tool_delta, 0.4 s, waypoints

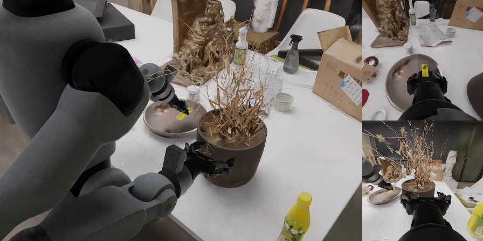R 114 594 674, 61 22 76, 78 0 -62, 102. L 18 729 1059, 40 78 49, 77 1 -64, 27. Camera 806, 0 59 81, 100 0 0

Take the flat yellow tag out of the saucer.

L564579524470500537488
